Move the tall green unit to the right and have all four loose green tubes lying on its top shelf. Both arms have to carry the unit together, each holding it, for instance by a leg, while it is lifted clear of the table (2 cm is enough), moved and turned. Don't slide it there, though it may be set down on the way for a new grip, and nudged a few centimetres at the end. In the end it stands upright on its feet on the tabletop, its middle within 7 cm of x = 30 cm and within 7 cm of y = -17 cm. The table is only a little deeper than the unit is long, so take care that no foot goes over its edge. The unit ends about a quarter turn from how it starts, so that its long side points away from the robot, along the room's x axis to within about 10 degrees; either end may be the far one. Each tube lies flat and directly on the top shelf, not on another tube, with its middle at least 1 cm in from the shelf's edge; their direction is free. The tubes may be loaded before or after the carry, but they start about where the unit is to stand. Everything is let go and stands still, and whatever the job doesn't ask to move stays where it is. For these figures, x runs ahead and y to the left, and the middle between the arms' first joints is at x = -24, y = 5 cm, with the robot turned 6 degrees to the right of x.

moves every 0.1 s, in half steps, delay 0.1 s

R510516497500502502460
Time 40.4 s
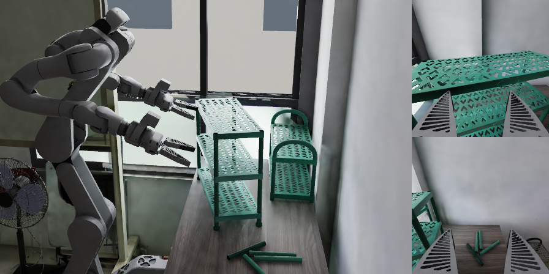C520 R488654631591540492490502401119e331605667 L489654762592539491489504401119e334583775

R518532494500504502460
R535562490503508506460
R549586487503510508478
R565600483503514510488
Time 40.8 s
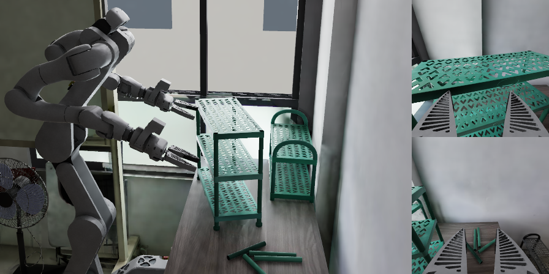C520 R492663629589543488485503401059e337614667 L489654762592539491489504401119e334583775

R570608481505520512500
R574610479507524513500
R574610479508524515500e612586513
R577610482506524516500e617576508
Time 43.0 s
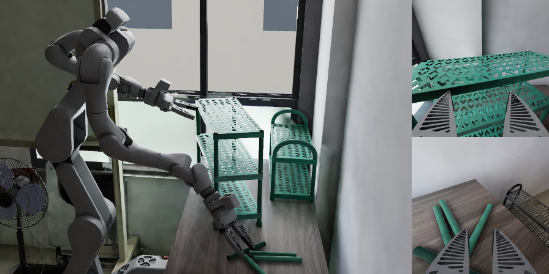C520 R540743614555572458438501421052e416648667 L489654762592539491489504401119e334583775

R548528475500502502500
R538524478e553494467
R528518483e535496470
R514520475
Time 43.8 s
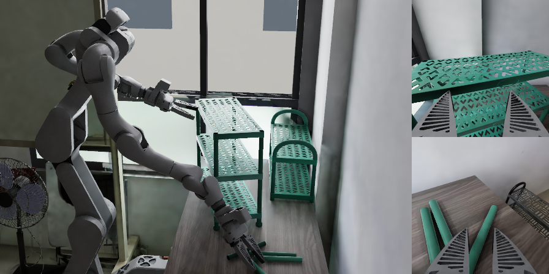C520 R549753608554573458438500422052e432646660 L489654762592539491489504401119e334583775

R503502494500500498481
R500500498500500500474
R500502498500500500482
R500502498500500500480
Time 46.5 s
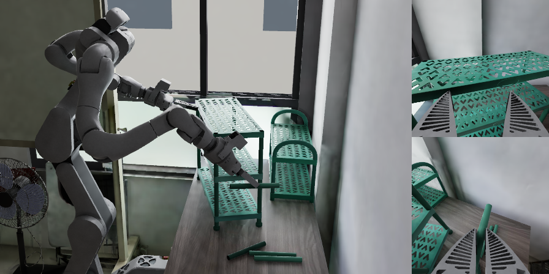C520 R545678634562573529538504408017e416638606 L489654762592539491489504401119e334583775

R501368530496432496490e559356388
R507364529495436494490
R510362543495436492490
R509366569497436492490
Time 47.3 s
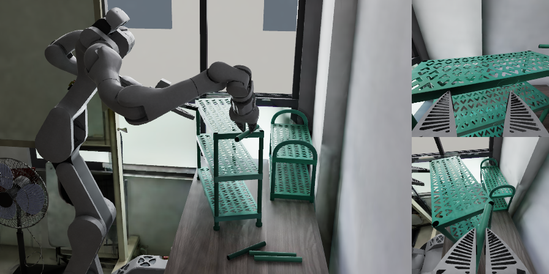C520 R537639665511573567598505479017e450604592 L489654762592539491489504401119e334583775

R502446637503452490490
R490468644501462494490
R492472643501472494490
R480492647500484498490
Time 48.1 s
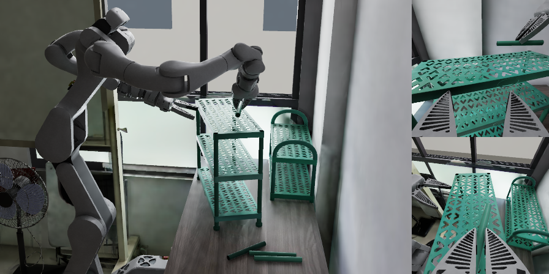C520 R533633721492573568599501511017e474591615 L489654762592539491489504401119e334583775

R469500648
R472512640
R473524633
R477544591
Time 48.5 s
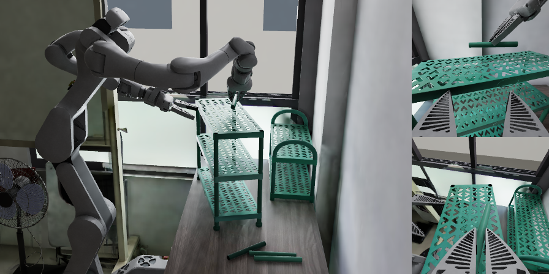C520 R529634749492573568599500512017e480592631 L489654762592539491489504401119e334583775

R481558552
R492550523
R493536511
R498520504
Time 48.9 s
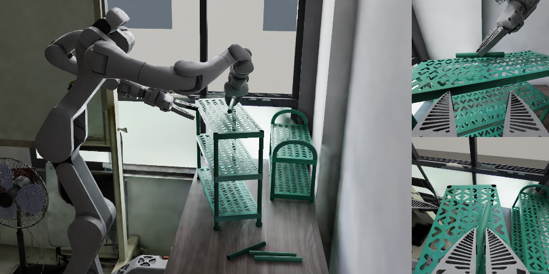C520 R527642759491573568599501512017e480596640 L489654762592539491489504401119e334583775

R498510502
R498504502
R496504502
R496504502
R498504502
R498504502
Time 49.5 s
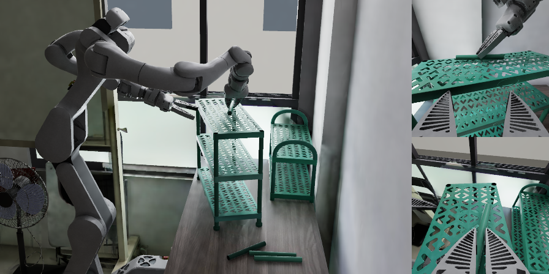C520 R527644759490573568599501512017e480597640 L489654762592539491489504401119e334583775

hold
hold
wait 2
R500498500500500500523
R500498500500500500523
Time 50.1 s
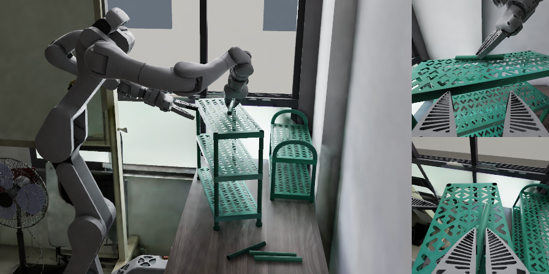C520 R527644759490573568599501513019e480597640 L489654762592539491489504401119e334583775

R501482490500500500519
R502466482
R509446449502504500500
R514434422502506500500
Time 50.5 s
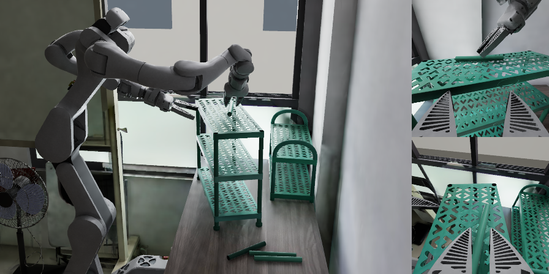C520 R527640756491573568599501513038e480595637 L489654762592539491489504401119e334583775

R523458387500518500494
R527478369500528500494
R528500355498536502500
R528506355498540502500
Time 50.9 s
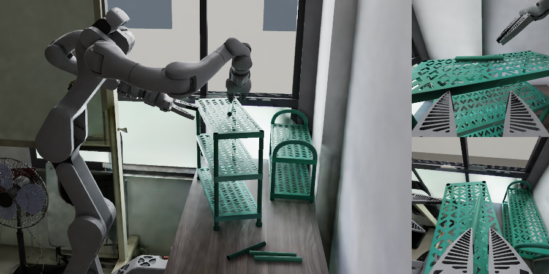C520 R532632735501572569600500499032e475594619 L489654762592539491489504401119e334583775

R526508355498544502500e435538414
R523510353498546502500e430542425
R514522356499548506500
R516522356498552504500
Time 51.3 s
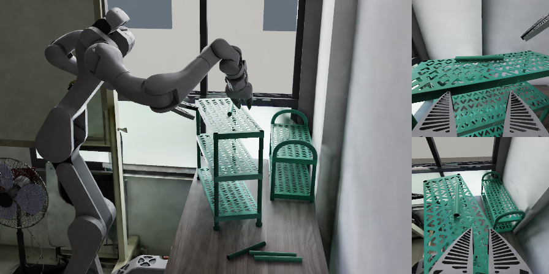C520 R539631706523572566594499467032e463600603 L489654762592539491489504401119e334583775

R514536360498552504500
R510552362499552506500e425536457
R508578375499554506500e420544466
R512588378498554502500
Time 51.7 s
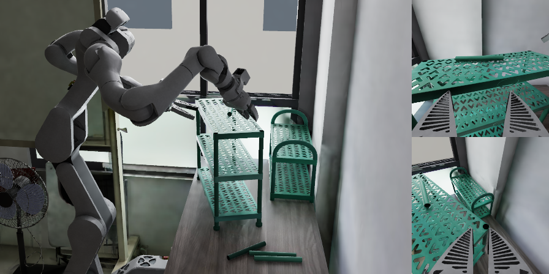C520 R546635678547571552574500433032e449608594 L489654762592539491489504401119e334583775

R502614403498552504500
R500630424501552506500
R495638450503548506500e425562510
R494638464504548504500e430564523
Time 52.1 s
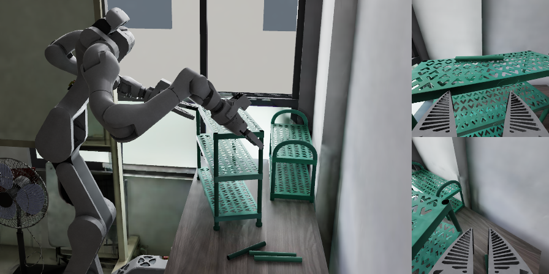C520 R550657658563572529542499409032e434621594 L489654762592539491489504401119e334583775

R497636468502546502500
R495640474502542502500
R497638474504538502500
R499638472504536502500
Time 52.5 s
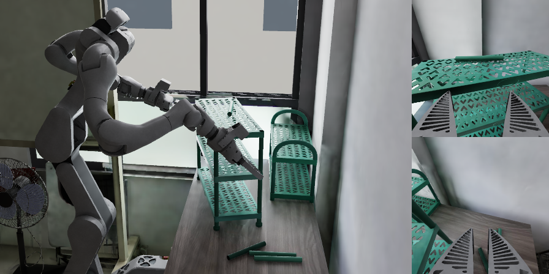C520 R551684649569572507511499401032e422635602 L489654762592539491489504401119e334583775

R499638470502530502500e463556572
R501636472502524502500e471548571
R498640476504512504500
R499638474
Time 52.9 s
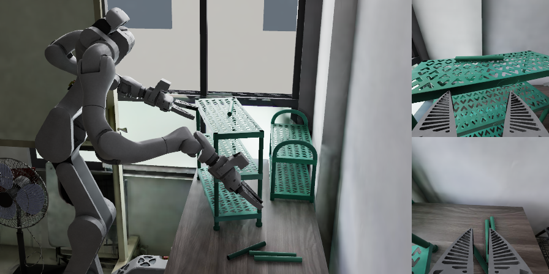C520 R552712642569572494492500400032e416644614 L489654762592539491489504401119e334583775

R504624463
R507610465
R510576475e510512535
R508550483e509510531
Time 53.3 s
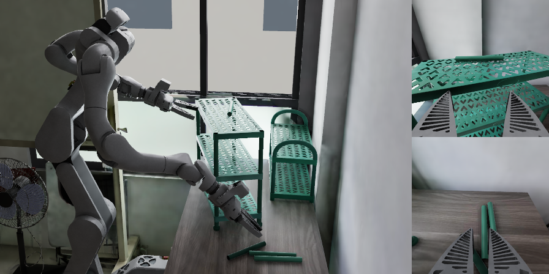C520 R553736636568573494491500400032e416647619 L489654762592539491489504401119e334583775

R504524496
R502506498
R504496500
R504498500
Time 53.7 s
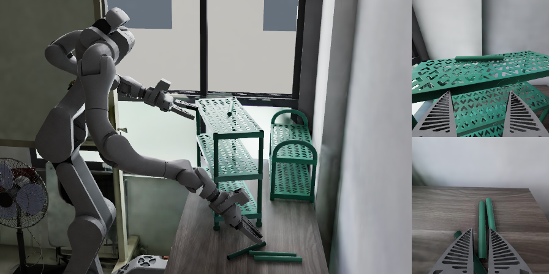C520 R553741634568573494491501400032e417648623 L489654762592539491489504401119e334583775

R504498500
R504496500
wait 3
R508514499
R514528499
R518536500
R520536500
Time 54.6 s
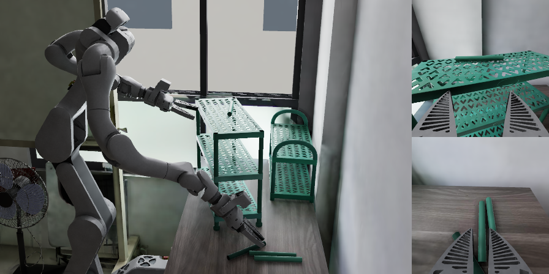C520 R555745634568573494491501400032e419648625 L489654762592539491489504401119e334583775

R522526500
R522518500
R522514502
R522512502
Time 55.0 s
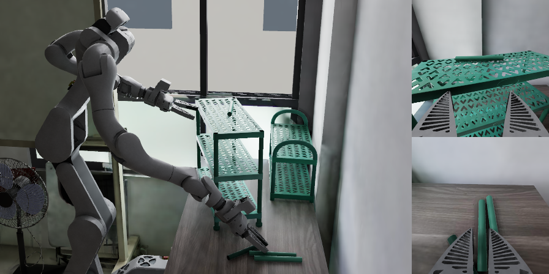C520 R559750633568573494491501400032e425648630 L489654762592539491489504401119e334583775

R522510500
R522510500
R522510500
R520508502
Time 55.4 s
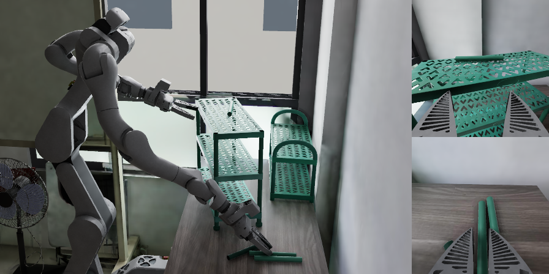C520 R563753633568573494491501400032e431647634 L489654762592539491489504401119e334583775

R518506502
R516506500
R510504501500500498469
R504500502500500498469
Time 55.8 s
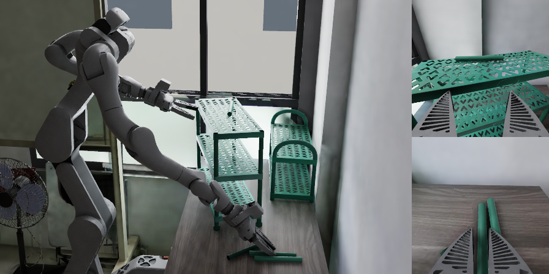C520 R566754633569573494490501400023e436645638 L489654762592539491489504401119e334583775

R500502502500500500486
R500502502500500500487
R500502502500500500487
hold
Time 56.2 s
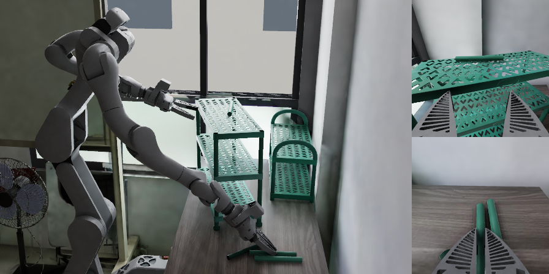C520 R567754633569572494490501400015e436645638 L489654762592539491489504401119e334583775

hold
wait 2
R498480502
R498458502
R494422499502494502490
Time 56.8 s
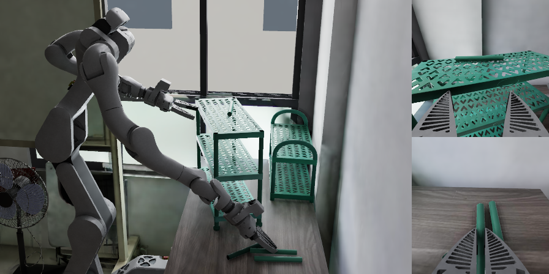C520 R567751634569572494491501400015e435645635 L489654762592539491489504401119e334583775

R492396499500488502490
R490372501498476500490
R489364509500466500490
R489358507498460500490
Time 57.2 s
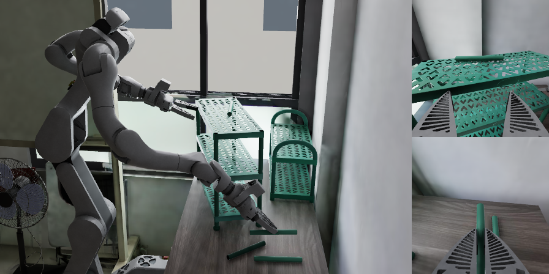C520 R566729637569572504504502400015e427643619 L489654762592539491489504401119e334583775

R487358509498458500490e498450416
R493352509498454498490e510440423
R489358513496450498490
R495350507496448498490
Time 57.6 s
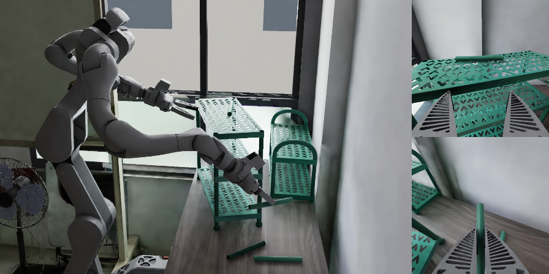C520 R563701642563572527537503407015e428632602 L489654762592539491489504401119e334583775

R497348506496446498490
R501344506498448496490
R505342506498448496490
R506342516497448494490
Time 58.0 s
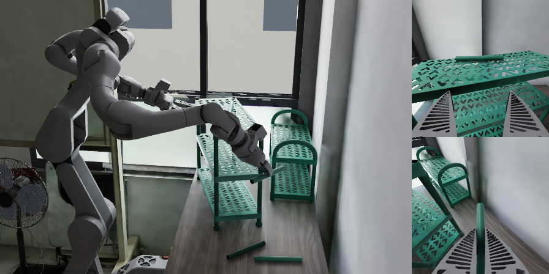C520 R558673647546573550571504430015e437616591 L489654762592539491489504401119e334583775

R507336525499448492490e577438510
R493350553501448494490e579444522
R480370580502450496490
R470394601502452496490
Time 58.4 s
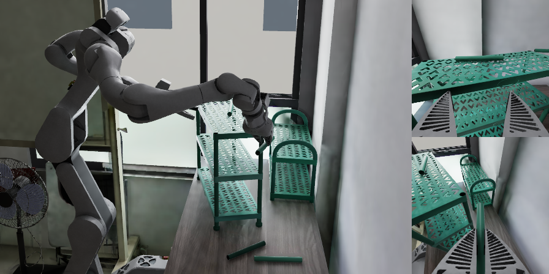C520 R554646655524573564592503461015e451604593 L489654762592539491489504401119e334583775

R464416618502454496490
R455452629502458496490
R453462633502462496490
R445480638502470498490
